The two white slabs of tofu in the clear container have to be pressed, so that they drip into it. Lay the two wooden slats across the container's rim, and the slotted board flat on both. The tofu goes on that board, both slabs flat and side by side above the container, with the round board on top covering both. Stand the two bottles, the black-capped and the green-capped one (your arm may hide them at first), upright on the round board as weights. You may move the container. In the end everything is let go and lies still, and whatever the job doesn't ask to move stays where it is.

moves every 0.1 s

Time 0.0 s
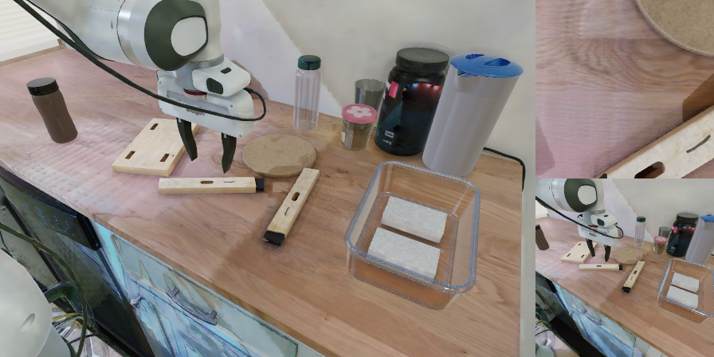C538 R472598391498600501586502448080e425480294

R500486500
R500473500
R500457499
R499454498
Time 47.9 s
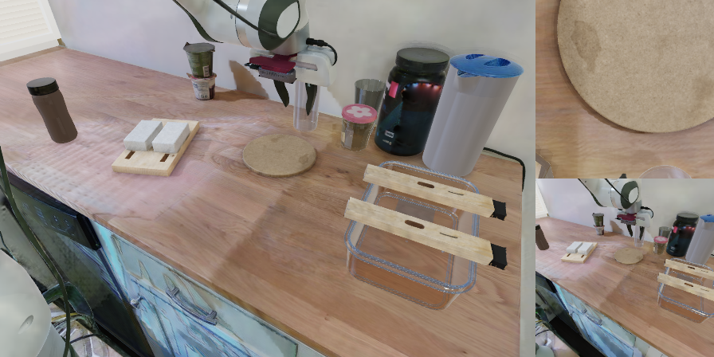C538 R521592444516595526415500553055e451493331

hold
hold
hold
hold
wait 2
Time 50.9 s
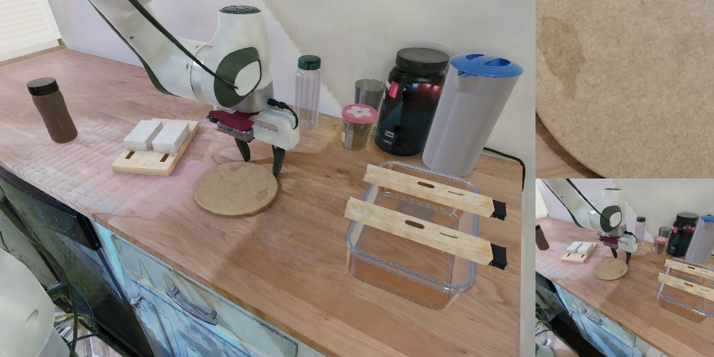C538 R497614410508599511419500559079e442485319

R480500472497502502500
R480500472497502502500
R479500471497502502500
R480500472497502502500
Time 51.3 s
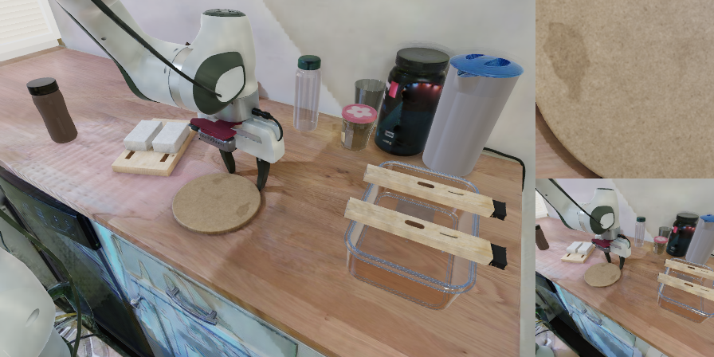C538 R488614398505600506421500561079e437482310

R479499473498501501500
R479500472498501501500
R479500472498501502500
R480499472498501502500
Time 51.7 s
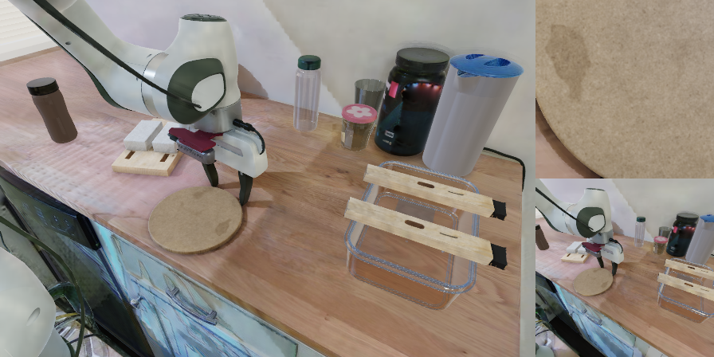C538 R480614386502600502422500562079e432480301

R479499473498502502500
R479500473
R488500485
R492500491500501500500
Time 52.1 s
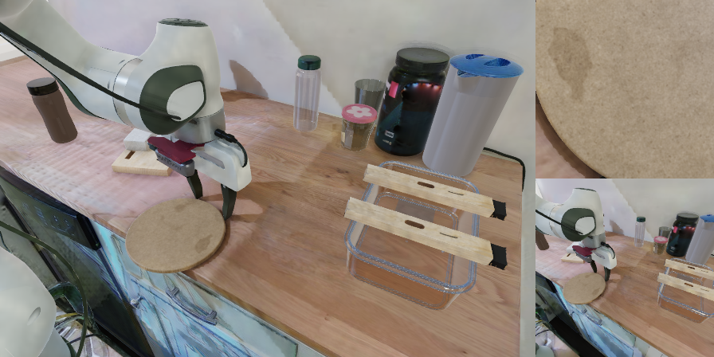C538 R473614377501600501423500564079e427480292

R492500491499501501500
R491500490
R494498493
R498500498
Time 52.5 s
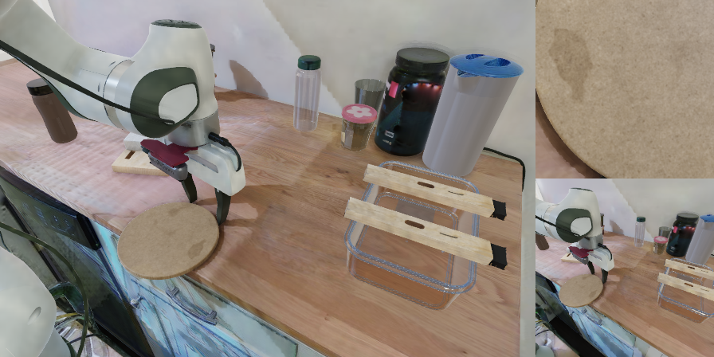C538 R471614374500600500423500564079e425480289

hold
R501485502
R502470504
R501475502
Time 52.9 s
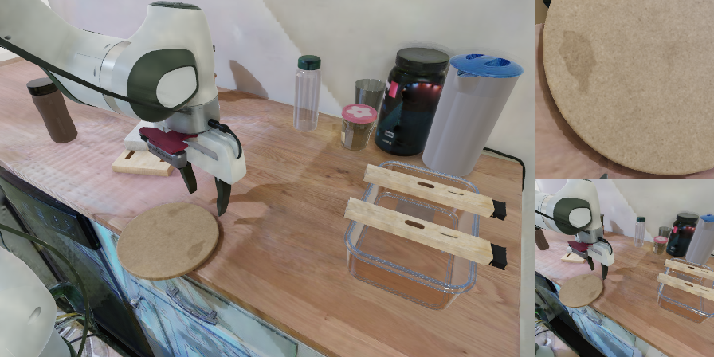C538 R471607375500600500423500564079e423480286

R499493499
R500506500
R501502502
hold
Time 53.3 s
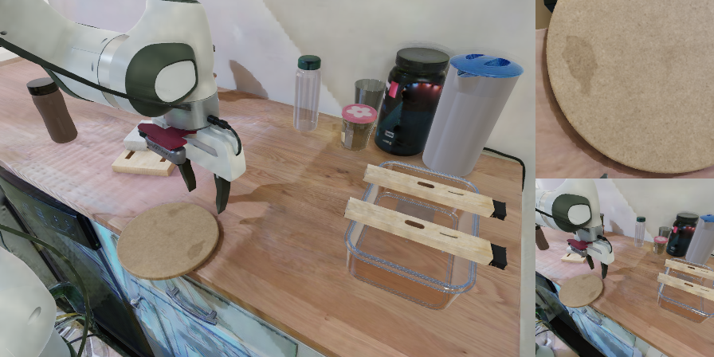C538 R471607375500600500423500564079e423481285

hold
hold
R500499504e501500503
R501495512500498500500e504499508
R501490525500496500500e509498516
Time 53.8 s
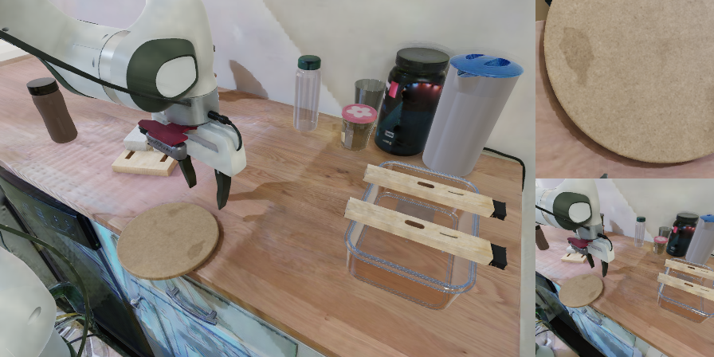C538 R471605378500600500422500562079e424480287

R501486537499494500500e514498524
R499483548499493500500e517499530
R497482555499492500500e517500536
R494481561499491500500e516502539
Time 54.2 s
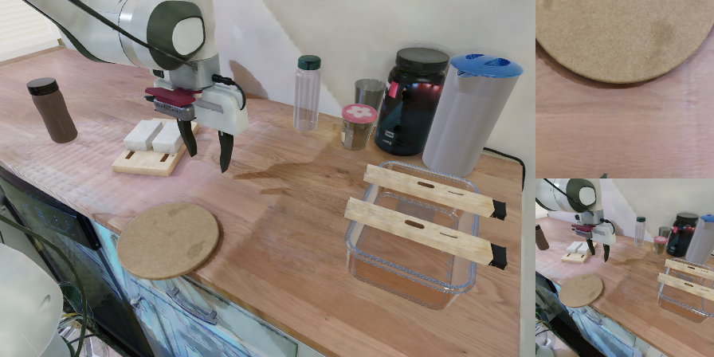C538 R470598399500600500415500553079e429480299

R489481565499490500500e515505543
R484482568499489500500e513508546
R479484568499489500500e509511547
R476486566500489500500e506514547
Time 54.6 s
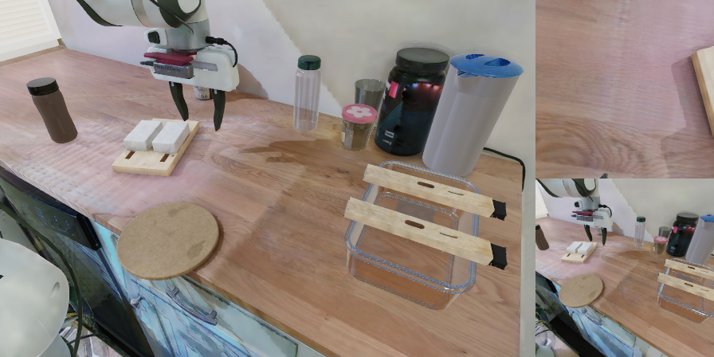C538 R462590428500600500407500538079e434484318

R471488564500490500500e502516546
R468490558499490500500e498518544
R467493552499491500500e496520541
R469495545499492500500e495519536
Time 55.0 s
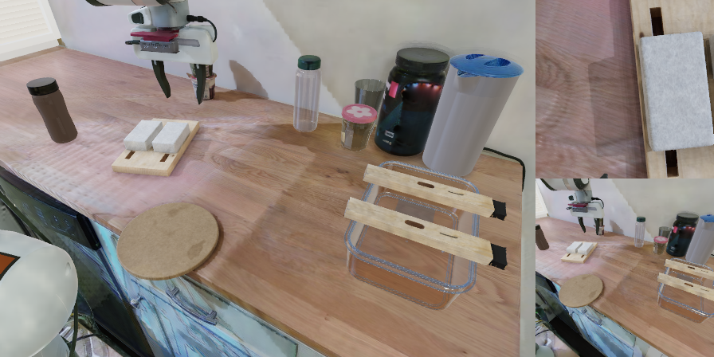C538 R447587451500600500403500523079e433491335

R471496537500493500500e494518530
R475497529500494500500e494515524
R482499520500495500500e495512517
R491500511e497508511
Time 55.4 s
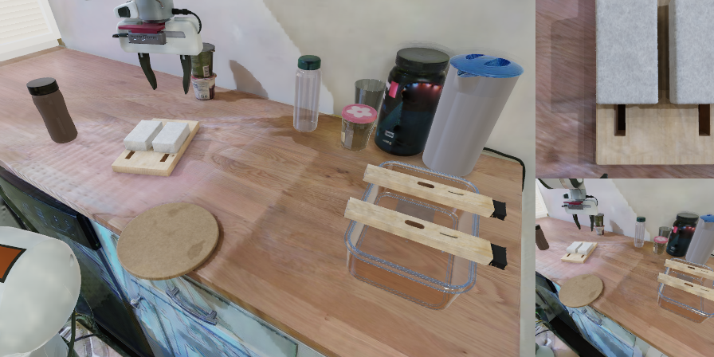C538 R437586462500600500401500515079e431496343

R498500505e499503505
hold
hold
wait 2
R501513506
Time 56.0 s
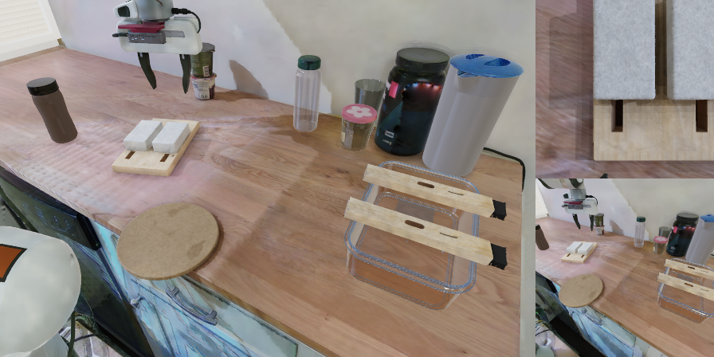C538 R437587463500600500401500515079e431498345

R501527512
R502537517
R502521511
R501516508
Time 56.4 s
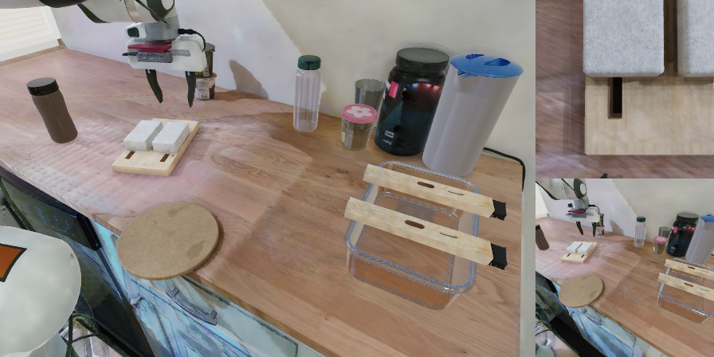C538 R437598468500600500401500515079e431503351

R501521507
R501524507
R501524507
R500520503
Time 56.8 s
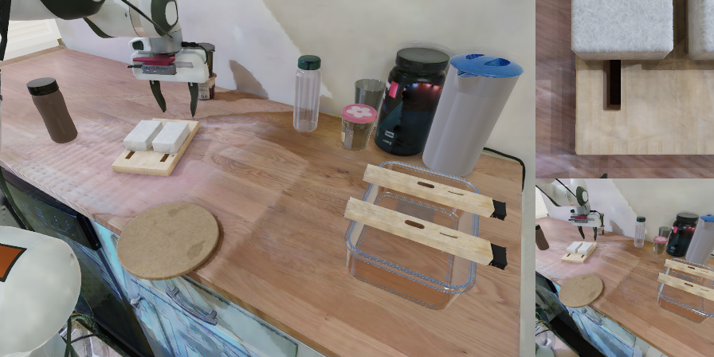C538 R437608470500600500401500515079e431507355

R500521502
R500520502
R500507494
R499500486
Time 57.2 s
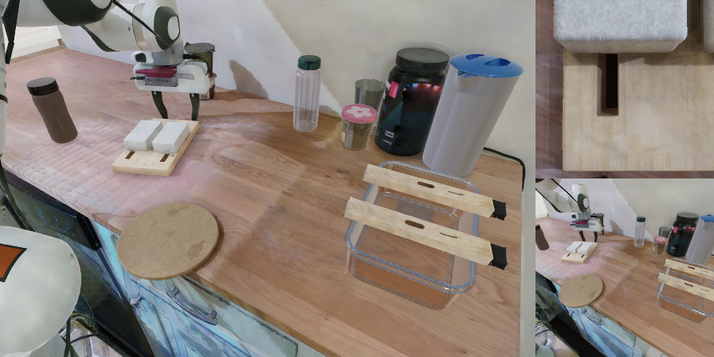C538 R437614469500600499401500515079e431508356

R502498480500503500500
R504498479500507500500
R505500473500509500500
R504500469501510500500
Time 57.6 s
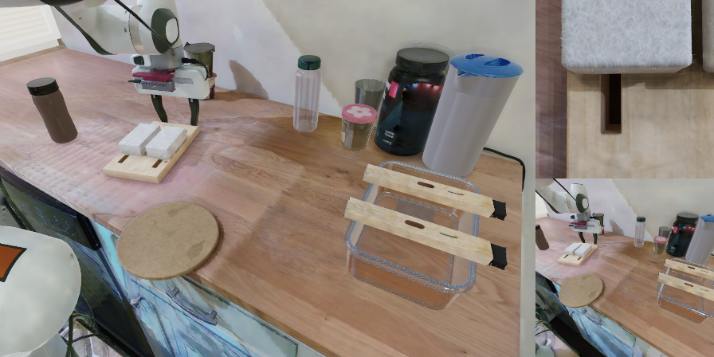C538 R439614459500600499403500526079e431502349

R503500465501511499500
R502500466500511499500
R500500467500510500500
R500500468501510500500
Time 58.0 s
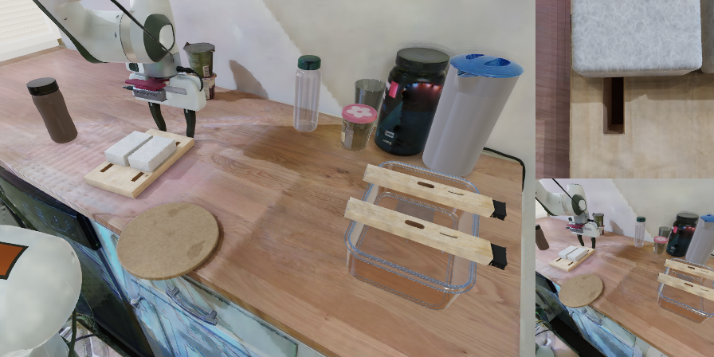C538 R440614446500600499409500541079e431494340

R498500466501511500500
R496500466500511500500
R495500467500511500500
R495499468501511500500
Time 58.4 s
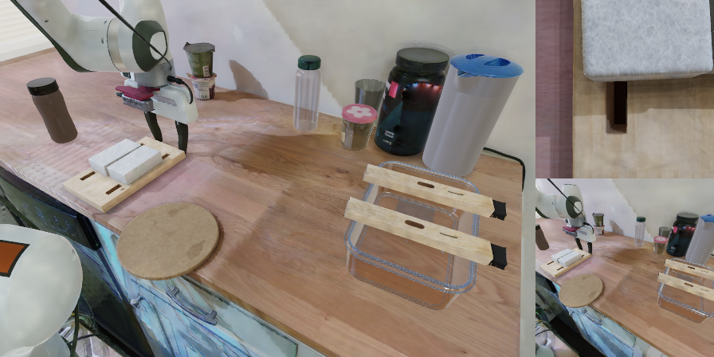C538 R439614432500600499417500556079e430488330

R493500468501510499500
R491500467500510499500
R492500474500508500500
R494500480501506500500
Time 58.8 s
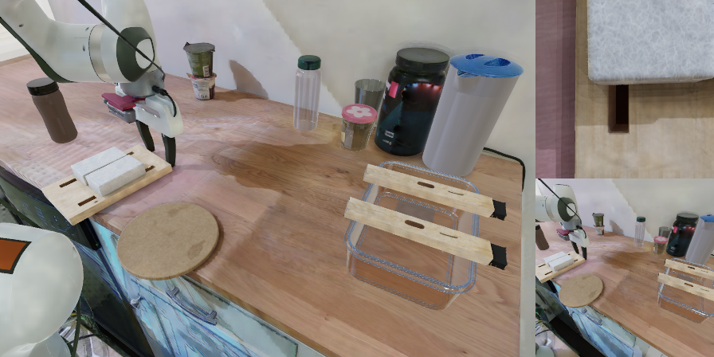C538 R436613420500600499426500567079e429485321

R497500488501504500500
R497500492500502500500
R498500496
R499500498
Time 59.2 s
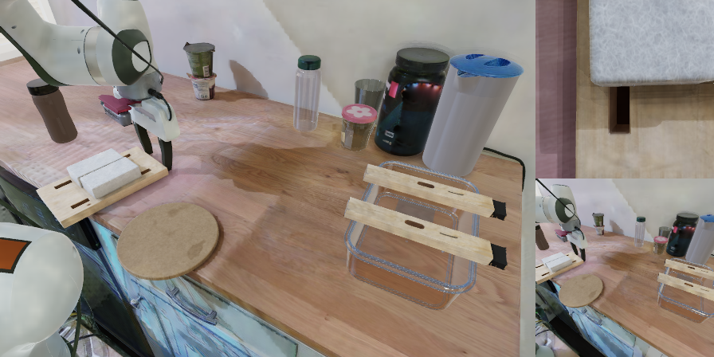C538 R435614418500600499428500569079e429484318

R499488498
R500475499
R496465494
R492466490
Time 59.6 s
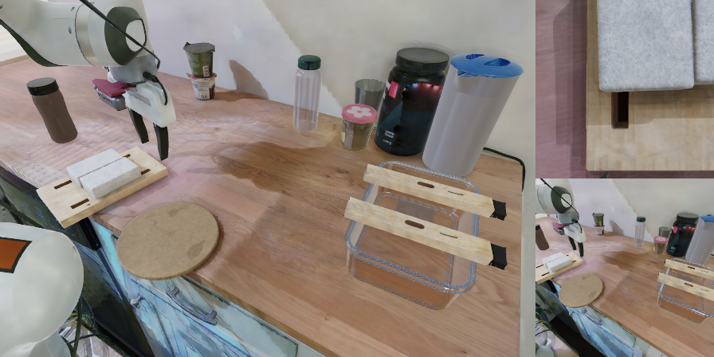C538 R434603417499600499428500569079e429482311

R484467483
R480465478
R478462474
R478462474
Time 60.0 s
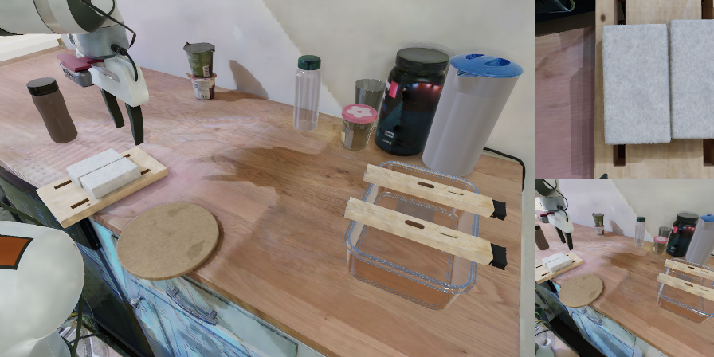C538 R425587408499600499428500569079e429480296

R478463475
R477463476
R477462475
R478462475
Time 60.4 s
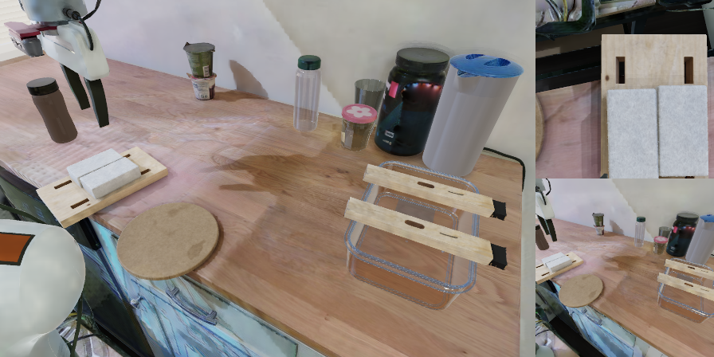C538 R415571398499600500428500569079e429481281

R478462476
R478463476
R487479486
R497495496
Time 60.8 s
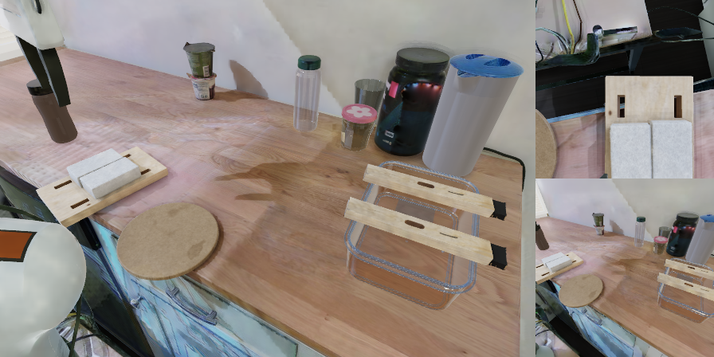C538 R408558391499600499428500569079e429483272

R503506502
R501503502
hold
hold
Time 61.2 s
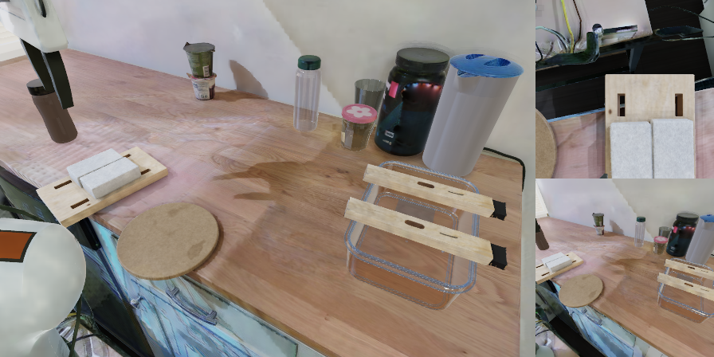C538 R408559391499600499428500569079e429483273

hold
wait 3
R499503498499499498500e500500501
R496512493496496495500e502498506
R491525485492492491500e505497514
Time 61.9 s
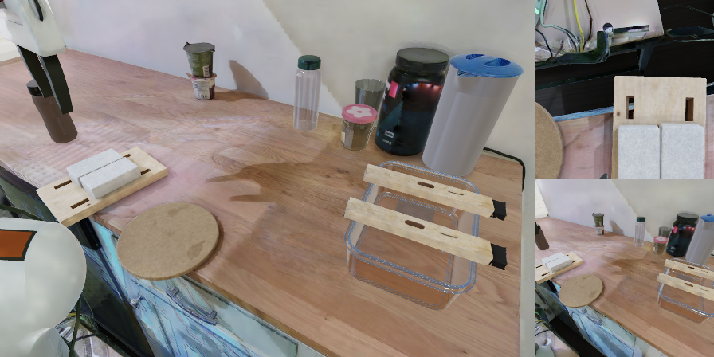C538 R408563388505600495424507565079e429482275

R488535479489488486500e506495523
R489540474487485482500e505495529
R492540470486481477500e502495533
R496538470487478473500e497496536
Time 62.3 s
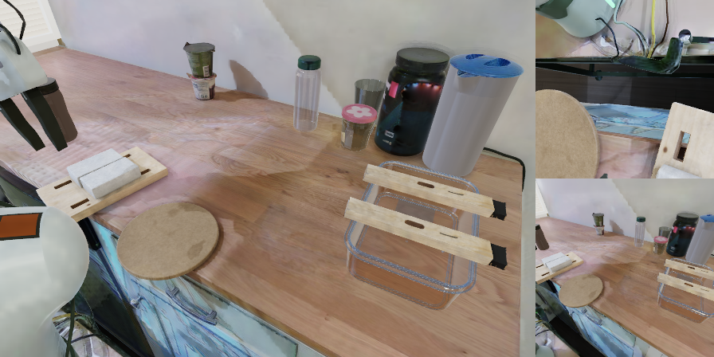C538 R404580376538591482418542539079e430481286

R499534473490476470500e490497537
R502527478493473469500e484499534
R502520485497471467500e477501531
R498512493501470467500e471503527
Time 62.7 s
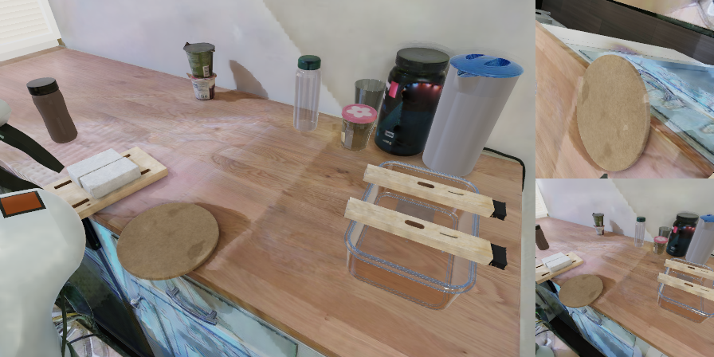C538 R404591367580560502440580501079e422480299

R491505500504469469500e465505522
R485499506507469471500e464506514
R479495507509469474500e465507508
R473494506510471478500e466508503
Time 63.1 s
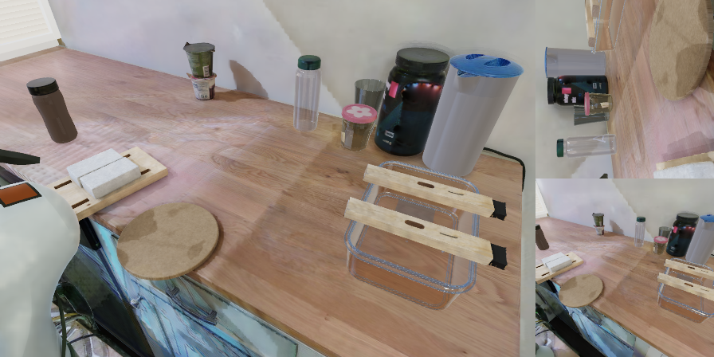C538 R396590369586521547480598491079e407483305

R471493505510474483500e470508497
R472493503509479487500e475507493
R479495501507485491500e482506494
R488497502504492495500e489504498
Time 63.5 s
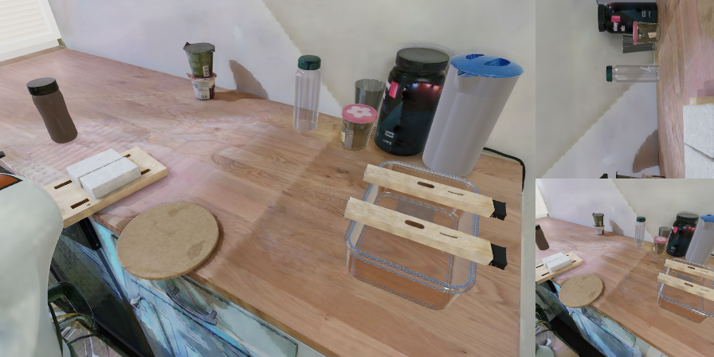C538 R386588369570501571499600499079e398485303

R496499502501497498500e496501500
hold
hold
hold
hold
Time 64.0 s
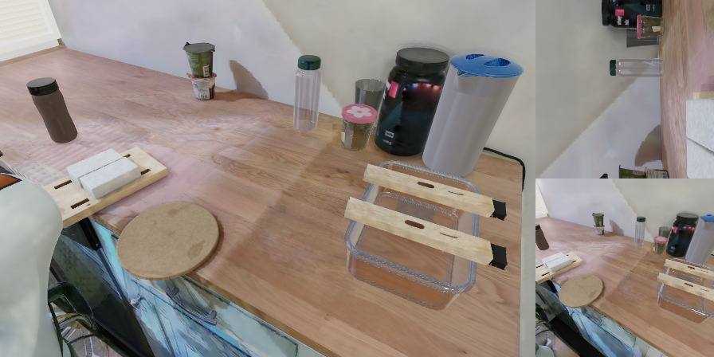C538 R386588370569500572500600500079e396486303

R499514500501500500471
R499530500501500500471
R500538500500500500485
R500535501
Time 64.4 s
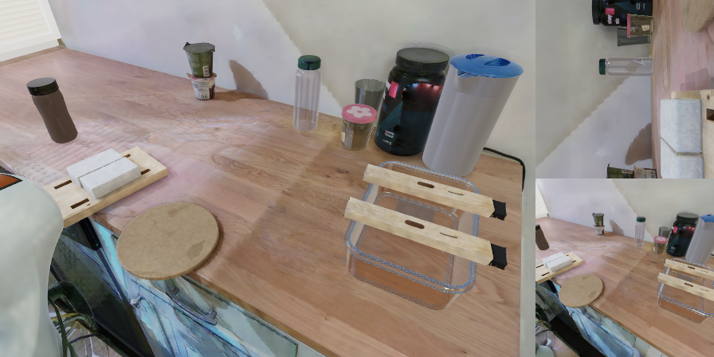C538 R386599370569500572500600500051e387491306

R499532501
R499530501
R507526508
R514520517
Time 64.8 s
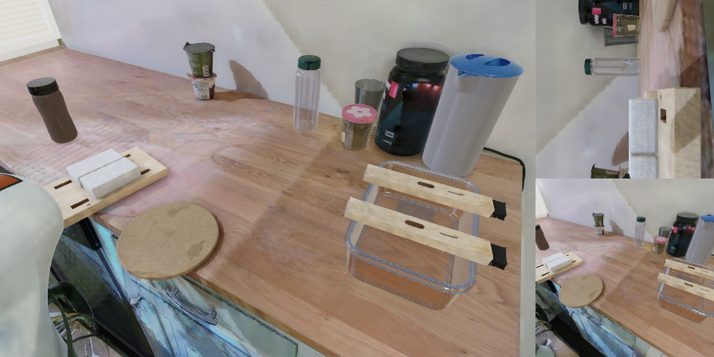C538 R387611371569500572500600500051e378497309

R519511521
R518504520
R513499514
R510499511
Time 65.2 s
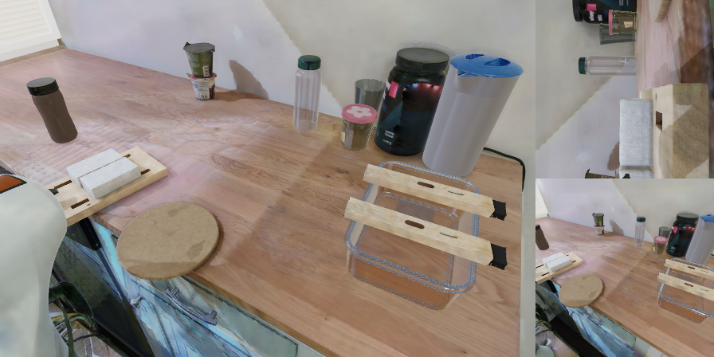C538 R394613379569500572500600500051e379498313

R505500505500500500460
R501501501500500500460
R499500500501500500465
R500500500501500500481
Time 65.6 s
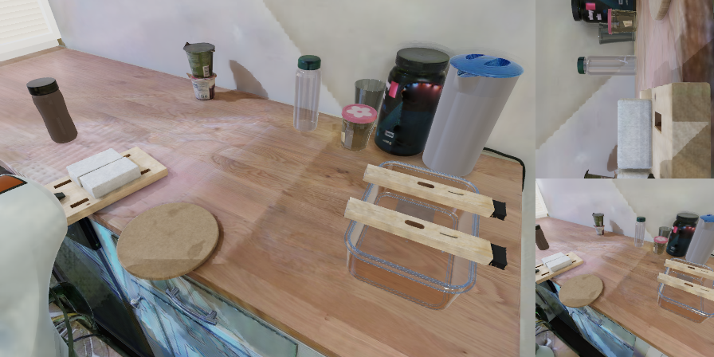C538 R395613380569500572500600500020e379498314

R500500500500500500481
R500500500500500500481
R500490500
R501481500
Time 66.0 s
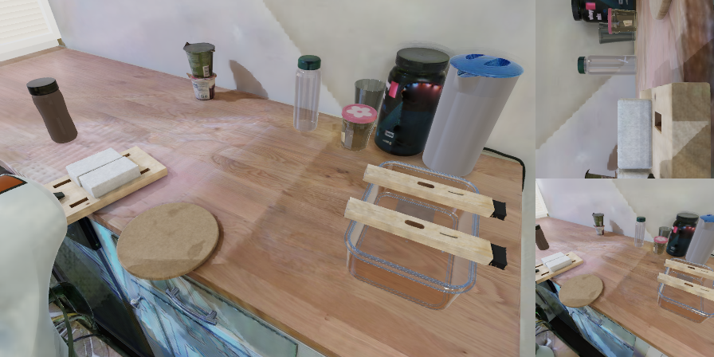C538 R395611380569500572500600500020e381496313

R507468499
R513462498
R523461498
R529460499
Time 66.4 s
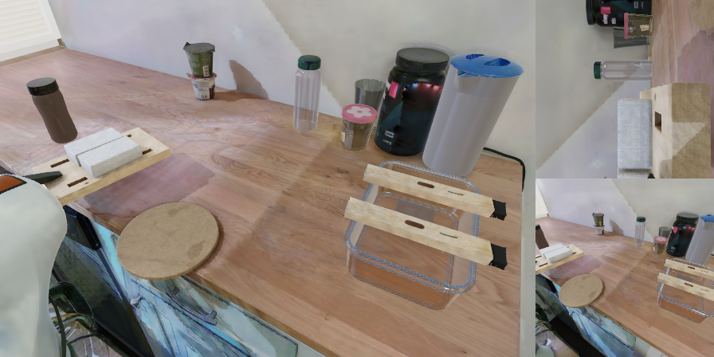C538 R401597379570500572500600500020e398487308

R535459498
R535457498
R521474499
R506492501
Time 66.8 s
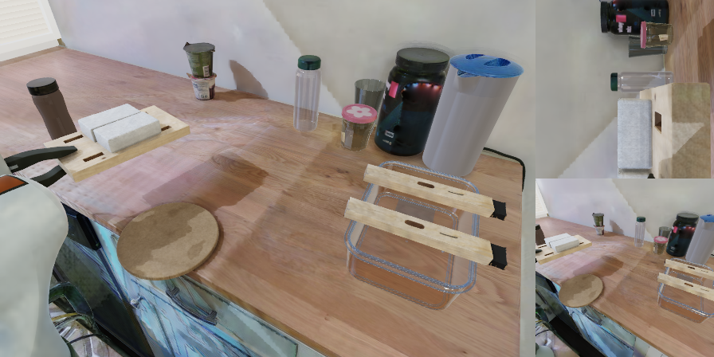C538 R412584378569501572499600499020e421480300

R497502502
R498499501
R501497500
R501497500
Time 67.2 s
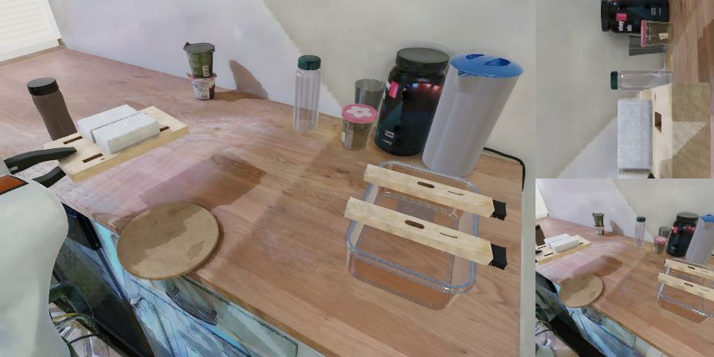C538 R412584378569501572500600499020e419481301

hold
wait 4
R501500501e498500501
R505499504500502500490e498500502
R510499508500505500490e497501504
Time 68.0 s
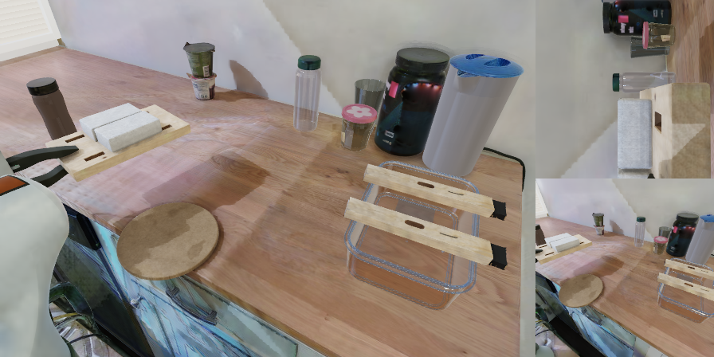C538 R413584379571500570500600500020e419481302

R515499512500508500490e495501506
R520500515500510500490e493502509
R526501518500511500490e493502511
R532500520500512500490e495502512
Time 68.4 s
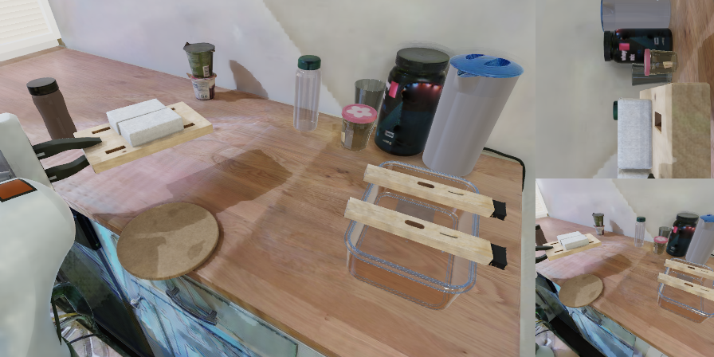C538 R423583385581500559500600500020e417481305

R538500521500514501490e496502513
R544500521500516501490e497503516
R549500520499517500490e498504518
R555500518499517500490e500504520
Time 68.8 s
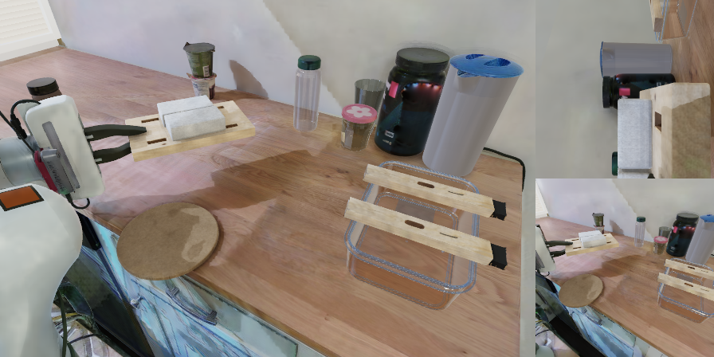C538 R444582393593501537499600500020e418482311

R561500515500517500490e504504520
R567500511500518500490e508505521
R571500505500519500490e512505522
R572501500500518501490e516506521
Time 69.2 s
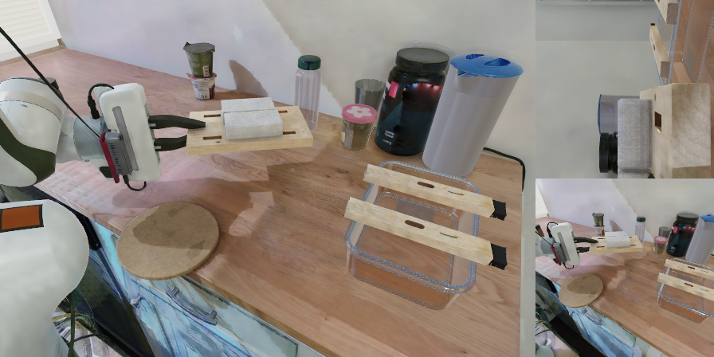C538 R473581396600501510499600500020e422484319

R576499494500519500490e520506519
R580500488500519500490e522506519
R575501484500517500490e522507517
R567501478499515500490e522506512
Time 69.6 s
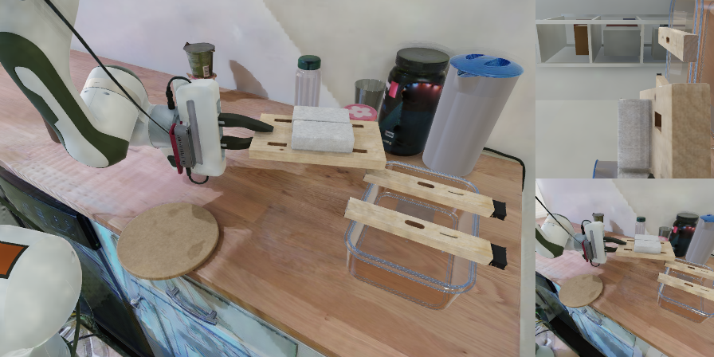C538 R506580388598500481500600500020e431486325

R565499472499515500490e523506509
R562501470500514500490e523506507
R555501470500513500490e522506506
R546501472500511500490e520506504
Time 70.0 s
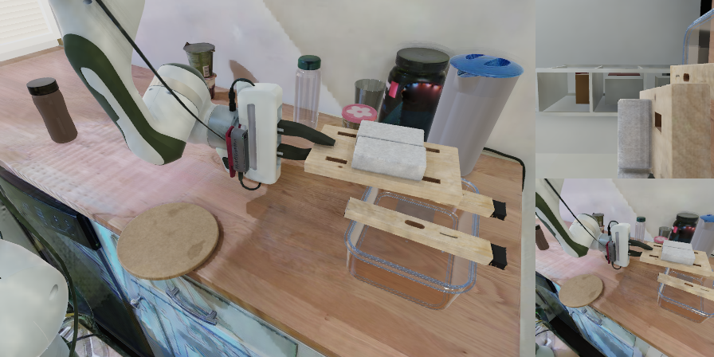C538 R532579374592500461500600500020e440488327

R539501474500509500490e517505502
R530501478500507500490e514504501
R521501484500505500490e510503501
R511501492e506502501
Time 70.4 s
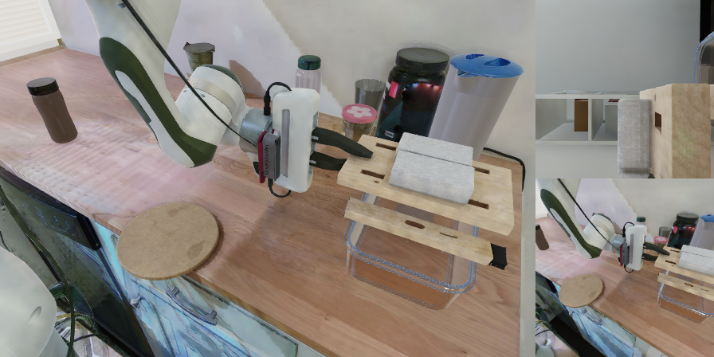C538 R544579365588500452500600500020e445489327

R504502499e502501502
R500502501
R500502501
R500502500
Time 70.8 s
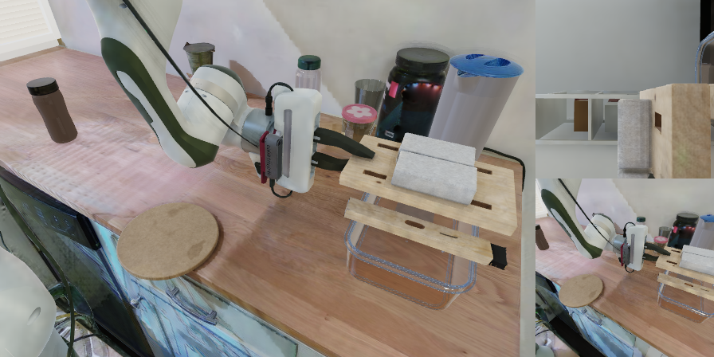C538 R544579365588500452500600499020e446489327

R500502500
R500502500
hold
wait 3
R500510500
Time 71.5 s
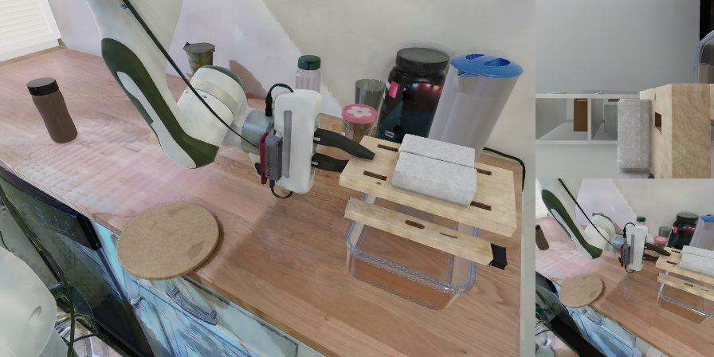C538 R544580365588500452500600500020e446490328

R500519500
R500520500
R501513501
R501506501
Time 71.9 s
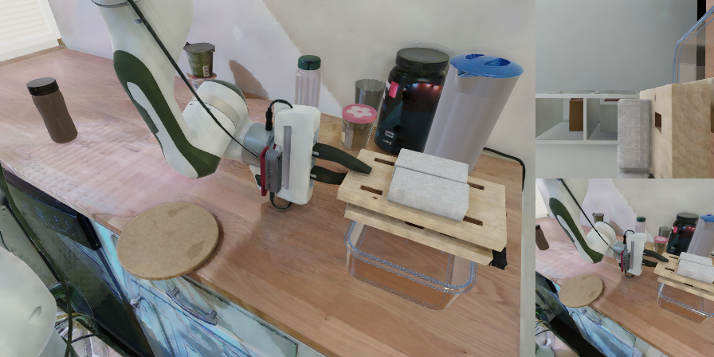C538 R544587365588500452500600500020e448492332

R500506500
R500504500500501500518
R500501500500501500518
R500499500500501500513
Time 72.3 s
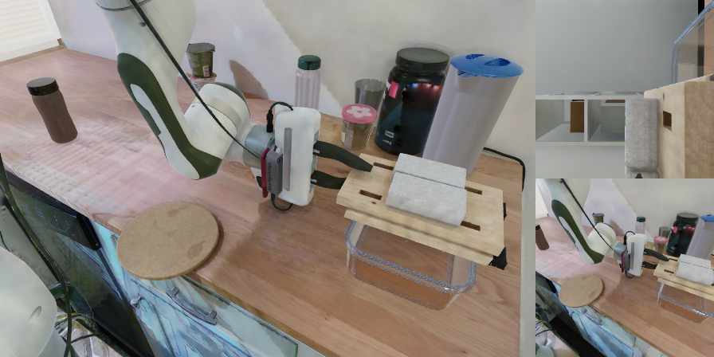C538 R545587365587499451500600500036e449493333

R499502499
R499502499
R499502500
R491501505
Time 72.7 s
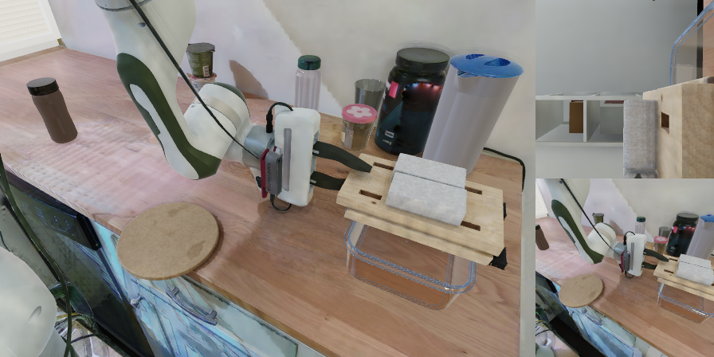C538 R544588365587500451500600500036e448493333

R482500510
R477491512
R479483511
R488474504
